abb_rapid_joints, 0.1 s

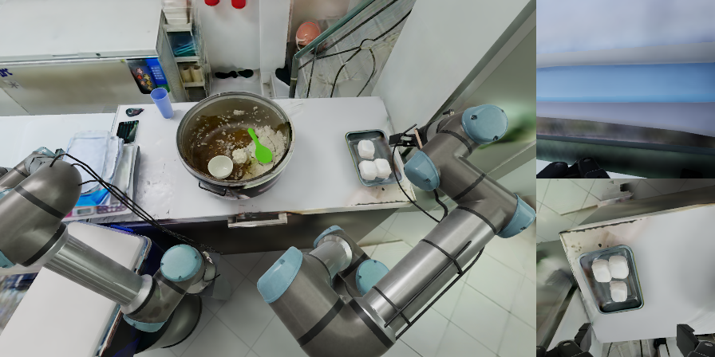R joints 45 -127 110 -94 -71 -41, 372 -366 431, 47 -1 -88, 1 100 0, 87. L joints 153 -52 84 -130 -113 -37, 305 965 72, 41 -7 -91, -91 -16 -39, 67. Camera -141 33 1090, 47 2 -88, 8 -100 2
T_ROB_R: MoveAbsJ [44.8,-126.6,109.7,-94.2,-70.8,-40.8], vmax, fine, tool0;
T_ROB_R: g_MoveTo 87.3;
T_ROB_L: MoveAbsJ [153.2,-52.0,83.8,-129.6,-113.3,-36.8], vmax, fine, tool0;
T_ROB_L: g_MoveTo 67.0;

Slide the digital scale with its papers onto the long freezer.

T_ROB_R: g_MoveTo 87.4;
T_ROB_L: MoveAbsJ [152.2,-53.7,86.5,-130.8,-113.3,-37.7], vmax, fine, tool0;
T_ROB_L: g_MoveTo 65.9;
